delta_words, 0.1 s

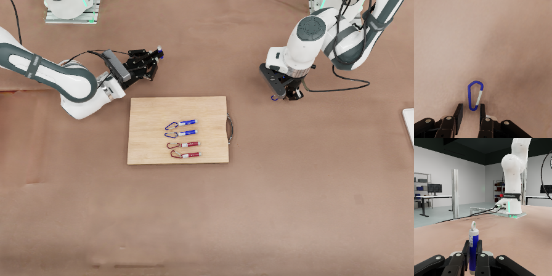R -161 943 618, 78 0 62, 62 1 -78, 13. L 274 1013 504, 1 100 -1, -48 1 88, 27. Camera 1030, 0 95 32, 100 0 0

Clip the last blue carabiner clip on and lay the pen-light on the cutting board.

R close 13 L left 4 down 6 tipaway 1 tipleft 1 close 1
